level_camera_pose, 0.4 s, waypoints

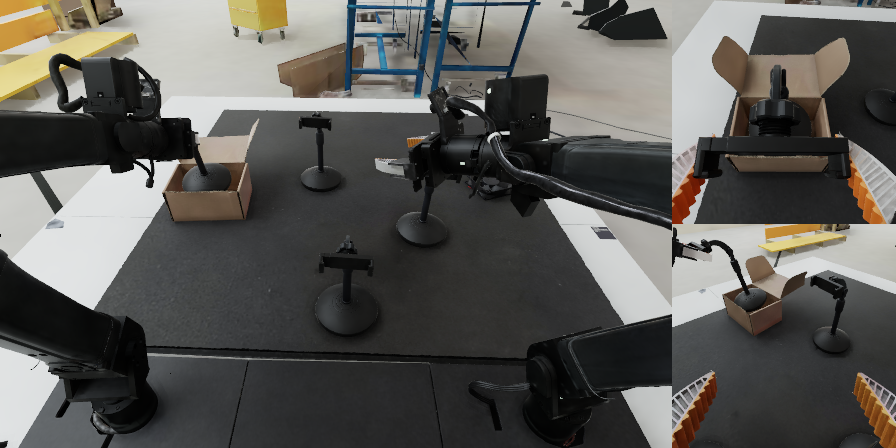R 103 296 526, -72 32 62, 66 1 75, 89. L -305 317 615, -5 46 89, 100 1 5, 73. Camera 561, 0 65 76, 100 0 0
R526574382428532562566501575089 L424579404495546589600501505073

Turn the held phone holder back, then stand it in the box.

R526574382428532562566501575090 L424582402496546588600501504058
